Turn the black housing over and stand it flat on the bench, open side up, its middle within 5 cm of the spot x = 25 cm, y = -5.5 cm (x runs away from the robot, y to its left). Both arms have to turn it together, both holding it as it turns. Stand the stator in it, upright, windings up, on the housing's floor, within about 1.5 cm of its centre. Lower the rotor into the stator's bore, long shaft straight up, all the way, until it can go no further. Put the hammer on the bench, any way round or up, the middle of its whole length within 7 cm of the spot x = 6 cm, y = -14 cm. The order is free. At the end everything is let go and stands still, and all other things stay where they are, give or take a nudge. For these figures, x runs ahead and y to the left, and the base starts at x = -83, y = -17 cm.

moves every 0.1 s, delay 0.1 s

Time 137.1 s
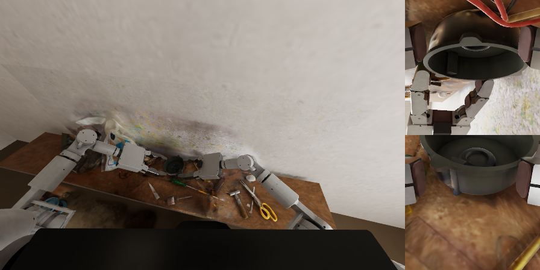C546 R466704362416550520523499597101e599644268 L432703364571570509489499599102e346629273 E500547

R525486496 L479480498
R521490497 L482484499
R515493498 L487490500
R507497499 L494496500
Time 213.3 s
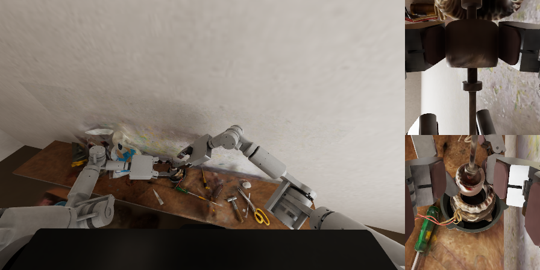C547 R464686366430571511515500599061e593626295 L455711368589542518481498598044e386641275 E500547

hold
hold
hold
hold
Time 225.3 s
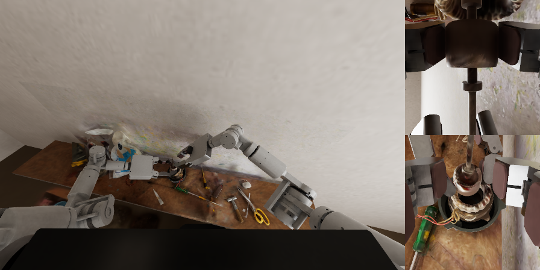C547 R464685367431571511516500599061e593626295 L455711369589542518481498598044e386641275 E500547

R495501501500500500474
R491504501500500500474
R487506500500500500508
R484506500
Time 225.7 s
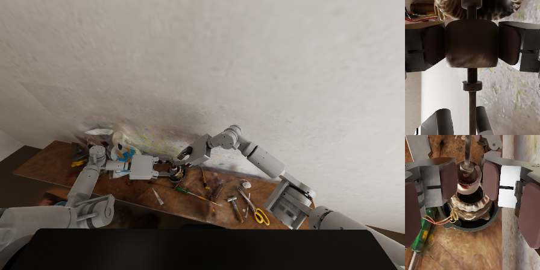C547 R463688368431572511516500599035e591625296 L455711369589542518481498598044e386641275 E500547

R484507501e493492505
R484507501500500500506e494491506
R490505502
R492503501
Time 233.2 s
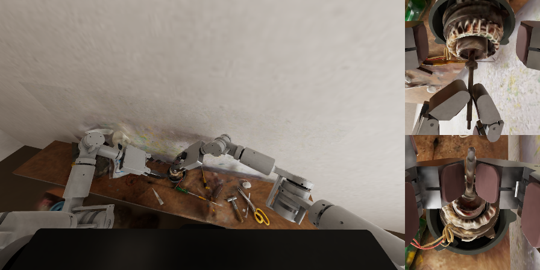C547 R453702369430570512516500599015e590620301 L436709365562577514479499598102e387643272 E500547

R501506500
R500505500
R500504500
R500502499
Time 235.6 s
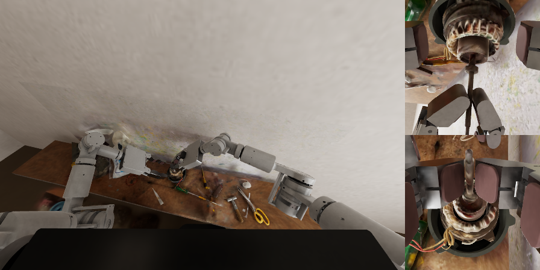C547 R452700369430570511516499599015e591617303 L436709365562577514479499598102e387643272 E500547

R502501500499500502500
R502501500499500503500
R503502501
R503502501500500502500
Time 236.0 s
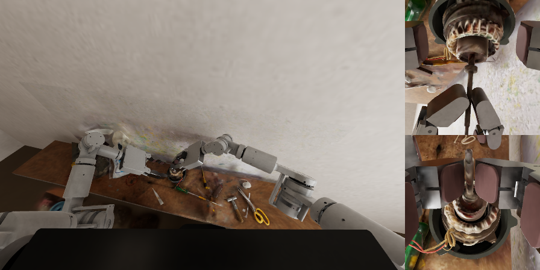C547 R453701369428568511516501599015e593618302 L436709365562577514479499598102e387643272 E500547

hold
hold
Re503496504
Re503496504
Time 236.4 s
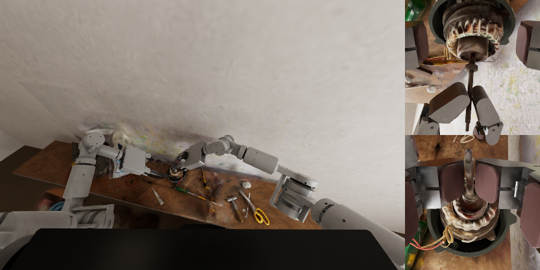C547 R454701369427567511516501599015e594619302 L436709365562577514479499598102e387643272 E500547

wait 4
R500500500
R500501499
hold
R500501499
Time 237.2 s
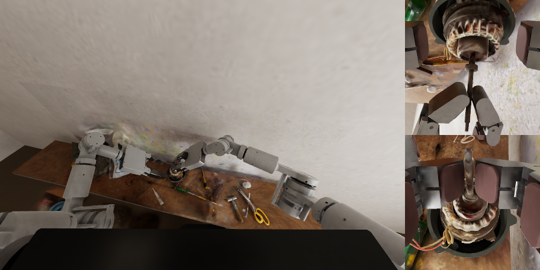C547 R454701369427567511515501599015e594618302 L436709365562577514479499598102e387643272 E500547

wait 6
R501500500
R501501500
R502501500
R502501500
R502501500
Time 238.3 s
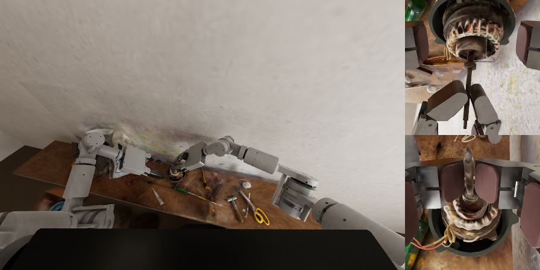C547 R454702369427567511515501599015e595619302 L436709365562577514479499598102e387643272 E500547

R503501500
R502503500
R500504500
R500504500
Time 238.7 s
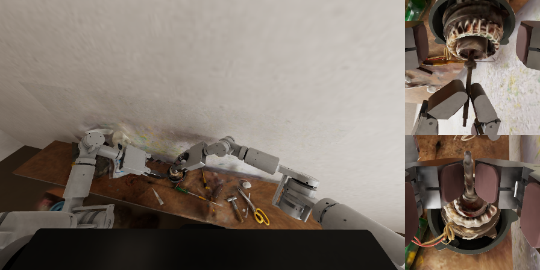C547 R455703369427567511516501599015e595619302 L436709365562577514479499598102e387643272 E500547

R500504500e501496503
R499503500e501495504
hold
hold
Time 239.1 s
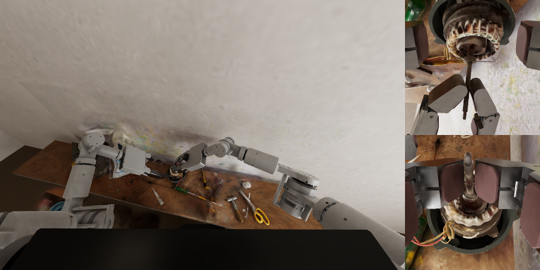C547 R455705369427567511516501599015e595618303 L436709365562577514479499598102e387643272 E500547

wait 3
R499501500499500499500
R498502500499500498500
R496503502499500496500
R494505501499500495500
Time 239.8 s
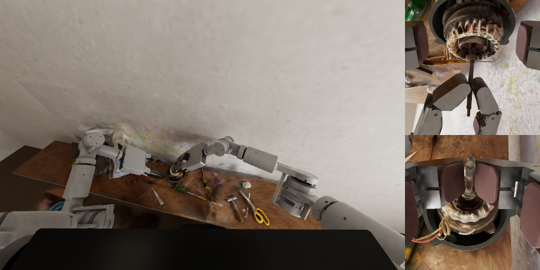C547 R456706370428569510516502599015e594617303 L436709365562577514479499598102e387643272 E500547

R495504500500500497500
R497505499
R499506500
R499506500e495496501
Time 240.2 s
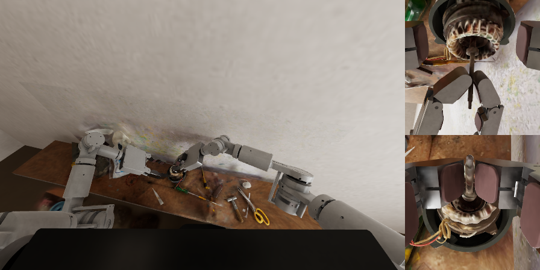C547 R454708370431572510516502599015e589615304 L436709365562577514479499598102e387643272 E500547

R500505500
R501505500
R500503499
hold
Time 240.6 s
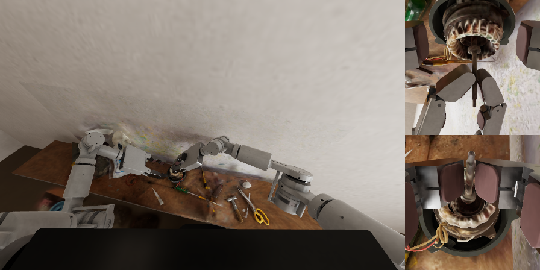C547 R453708371430571511517502599015e588614304 L436709365562577514479499598102e387643272 E500547

hold
hold
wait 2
R501499500500500499540
R502499500500500499540
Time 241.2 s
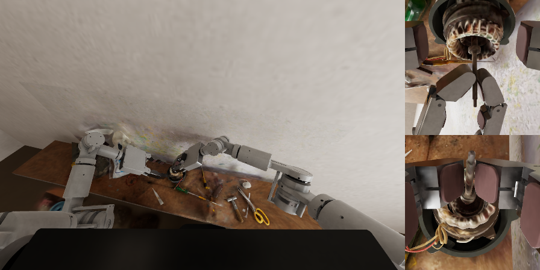C547 R453709371430571511517501599029e588614304 L436709365562577514479499598102e387643272 E500547

R502498500500500500520
R502497500500500500506
R504495500 L497497500
R506494499 L495494499
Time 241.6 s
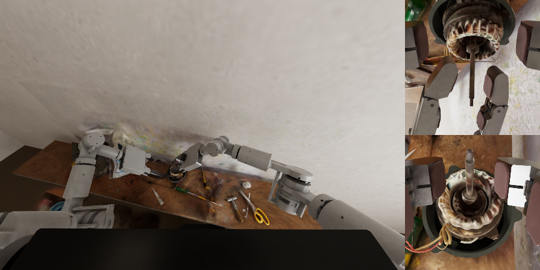C547 R453708370430571510516501599061e590614305 L436709365562577514479499598102e387643272 E500547

R516486498 L491489498
R526479497 L488485497
R532476498 L487484498
R532474498 L487484499e500497505
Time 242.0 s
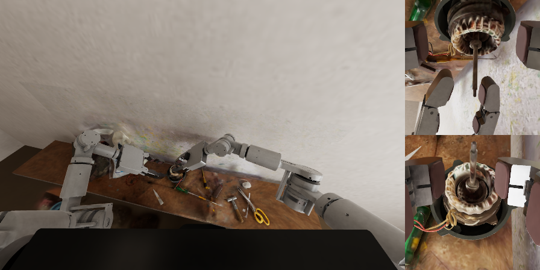C547 R460702368431571510516502599062e599615306 L434705364563577513479500598102e386642273 E500547

R527478499 L489487499e502497505
R521483500e515509492 L491488500
R511490500e503512490 L494493499
R503496498 L497496500
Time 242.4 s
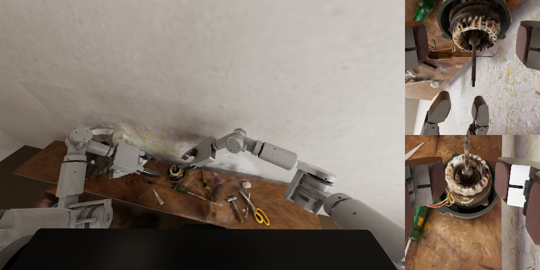C547 R471693369431572511517501599061e610616305 L429700363562577514479500598102e385641274 E500547

R501499499 L499498500
hold
hold
hold
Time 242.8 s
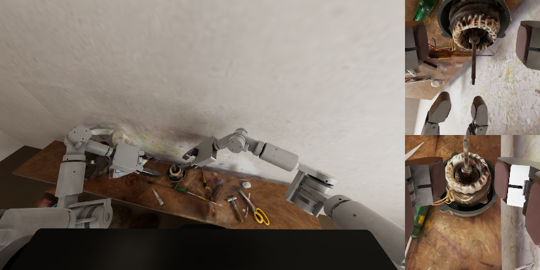C547 R472693368431571511517501599062e610618304 L429699363562577514479500598102e385641275 E500547

hold
hold
hold
hold
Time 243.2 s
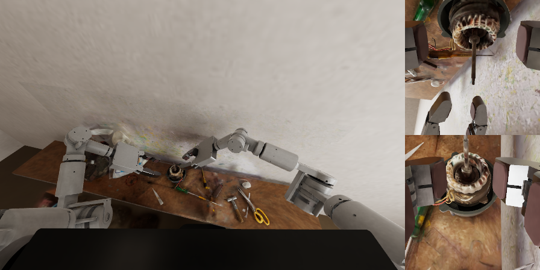C547 R472693368431571511517501599059e610618304 L429699363563577514479500598102e385641275 E500547

hold
hold
hold
hold
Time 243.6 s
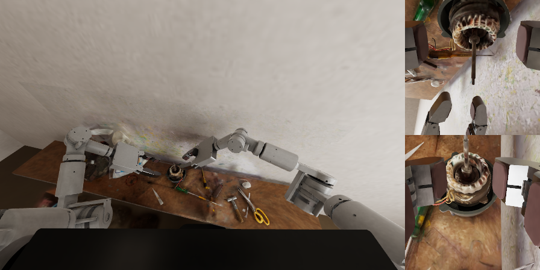C547 R472693368431571511517501599060e610618304 L429699363562577514479500598102e385641275 E500547

hold
hold
hold
hold
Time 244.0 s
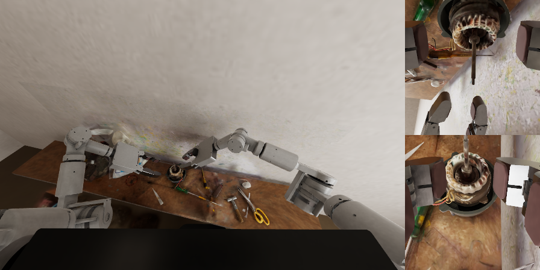C547 R472693368431571511517501599061e610618304 L429699363562577514479500598102e385641275 E500547

hold
hold
hold
hold
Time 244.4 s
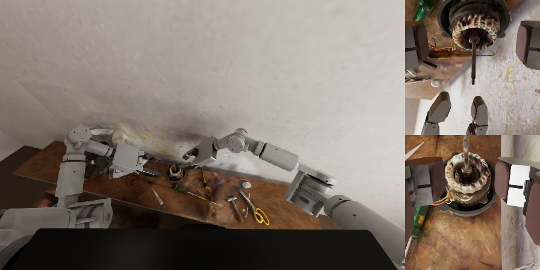C547 R472693368431571511517501599062e610618304 L429699363562577514479500598102e385641275 E500547

hold
hold
hold
hold
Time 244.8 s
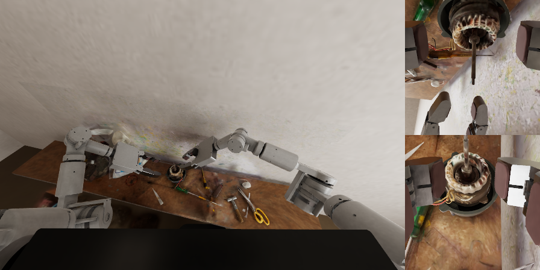C547 R472693368431571511517501599061e610618304 L429699363562577514479500598102e385641275 E500547

hold
hold
hold
hold
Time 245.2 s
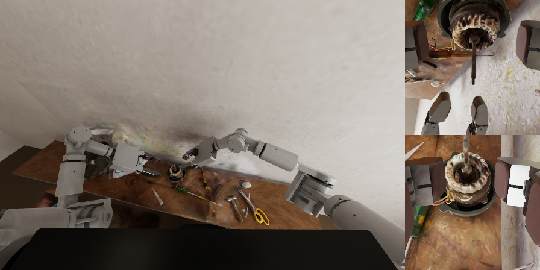C547 R472693368431571511517501599060e610618304 L429699363562577514479500598102e385641275 E500547

hold
hold
hold
hold
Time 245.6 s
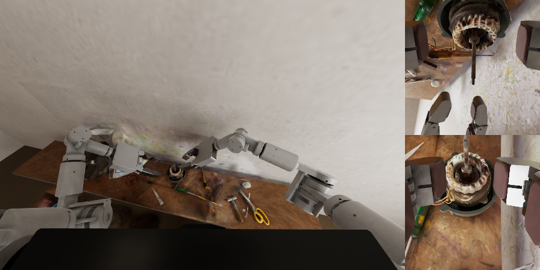C547 R472693368431571511517501599060e610618304 L429699363562577514479500598102e385641275 E500547

hold
hold
hold
hold
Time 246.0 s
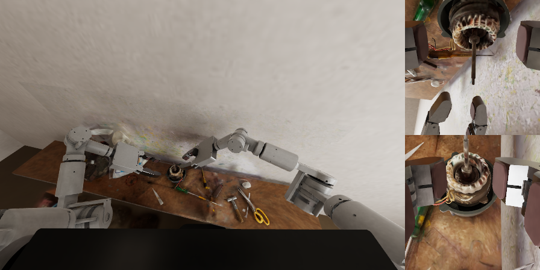C547 R472693368431571511517501599060e610618304 L429699363562577514479500598102e385641275 E500547

hold
hold
hold
hold
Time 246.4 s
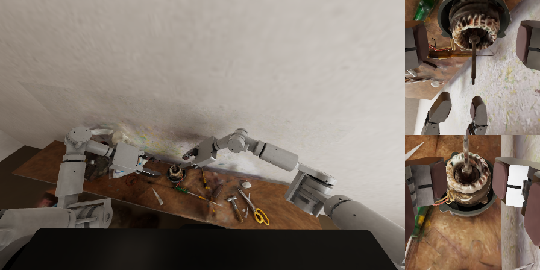C547 R472693368431571511517501599061e610618304 L429699363562577514479500598102e385641275 E500547

hold
hold
hold
hold
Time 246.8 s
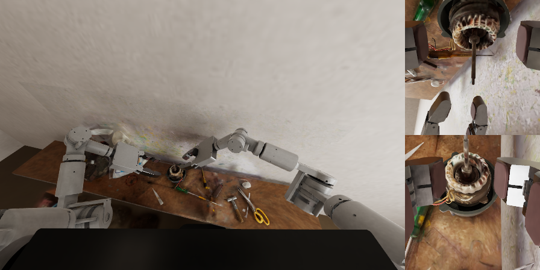C547 R472693368431571511517501599062e610618304 L429699363562577514479500598102e385641275 E500547

hold
hold
hold
hold
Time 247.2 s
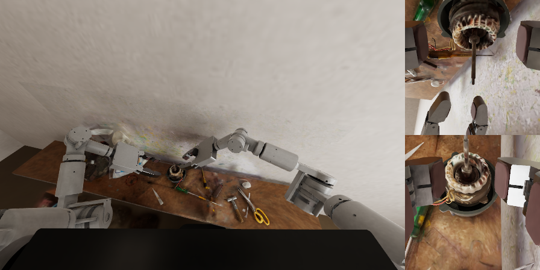C547 R472693368431571511517501599062e610618304 L429699363562577514479500598102e385641275 E500547

hold
hold
hold
hold
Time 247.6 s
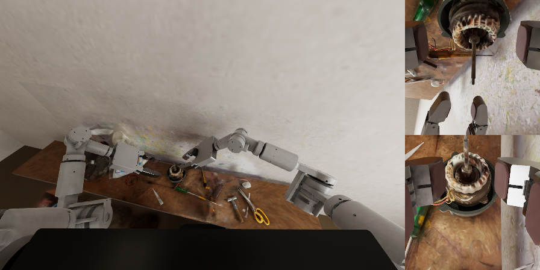C547 R472693368431571511517501599060e610618304 L429699363562577514479500598102e385641275 E500547

hold
hold
hold
hold
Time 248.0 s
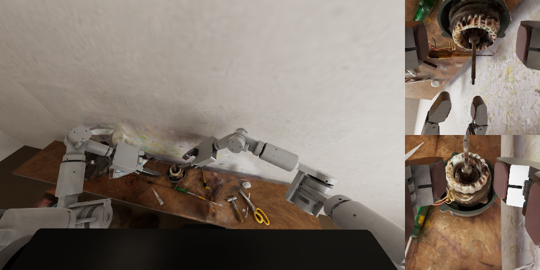C547 R472693368431571511517501599060e610618304 L429699363562577514479500598102e385641275 E500547

hold
hold
hold
hold
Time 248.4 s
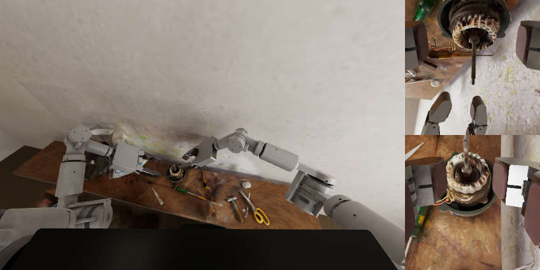C547 R472693368431571511517501599059e610618304 L429699363562577514479500598102e385641275 E500547

hold
hold
hold
hold
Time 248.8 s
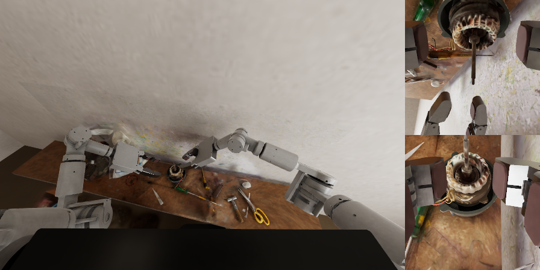C547 R472693368431571511517501599061e610618304 L429699363562577514479500598102e385641275 E500547

hold
hold
hold
hold
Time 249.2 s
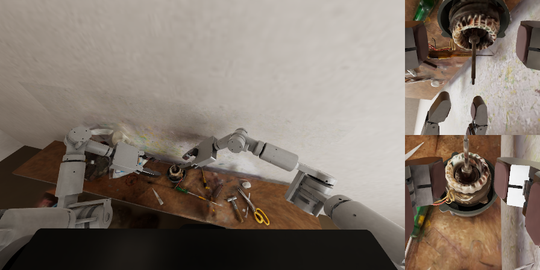C547 R472693368431571511517501599062e610618304 L429699363562577514479500598102e385641275 E500547

hold
hold
hold
hold
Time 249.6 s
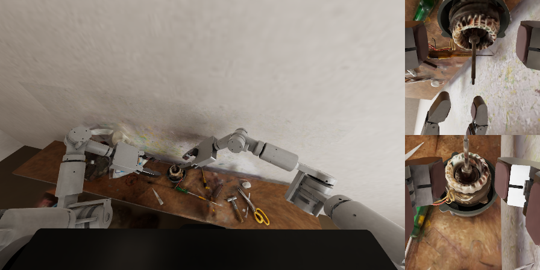C547 R472693368431571511517501599062e610618304 L429699363562577514479500598102e385641275 E500547

hold
hold
hold
hold
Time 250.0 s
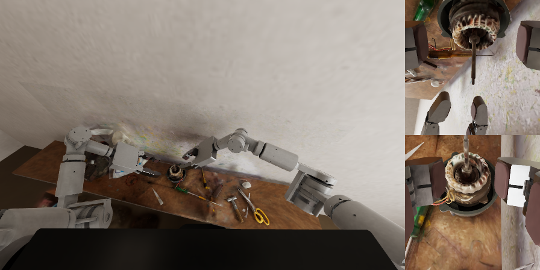C547 R472693368431571511517501599061e610618304 L429699363562577514479500598102e385641275 E500547

hold
hold
hold
hold
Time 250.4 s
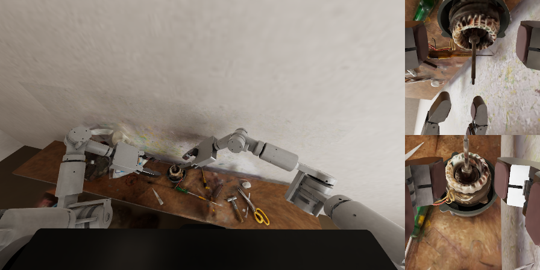C547 R472693368431571511517501599061e610618304 L429699363562577514479500598102e385641275 E500547

hold
hold
hold
hold
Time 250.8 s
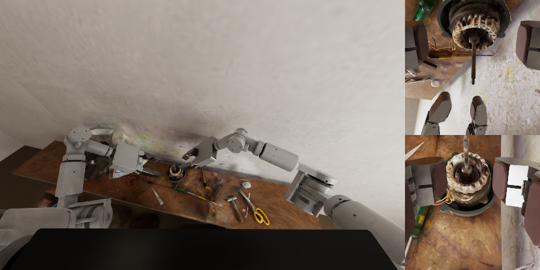C547 R472693368431571511517501599059e610618304 L429699363562577514479500598102e385641275 E500547

hold
hold
hold
hold
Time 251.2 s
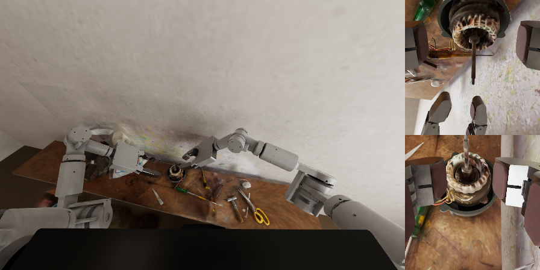C547 R472693368431571511517501599061e610618304 L429699363562577514479500598102e385641275 E500547

hold
hold
hold
hold
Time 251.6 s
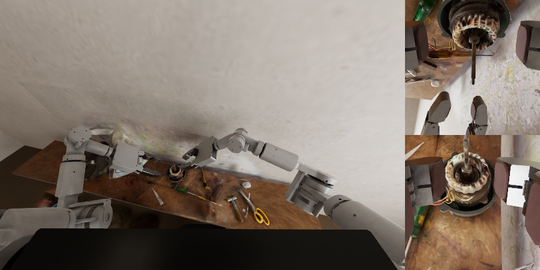C547 R472693368431571511517501599062e610618304 L429699363562577514479500598102e385641275 E500547

hold
hold
hold
hold
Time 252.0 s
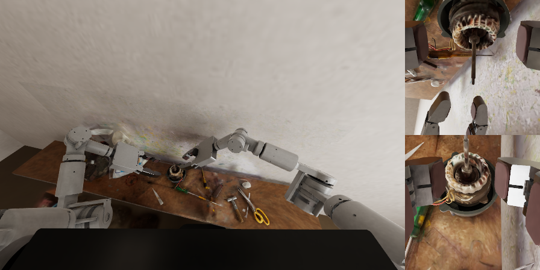C547 R472693368431571511517501599062e610618304 L429699363562577514479500598102e385641275 E500547

hold
hold
hold
hold
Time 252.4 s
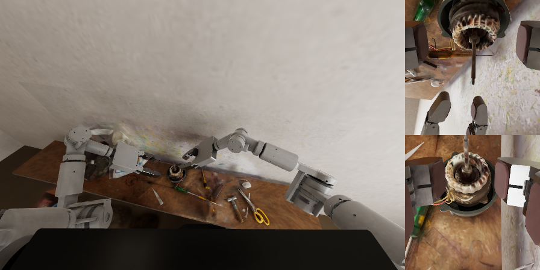C547 R472693368431571511517501599060e610618304 L429699363562577514479500598102e385641275 E500547

hold
hold
hold
hold
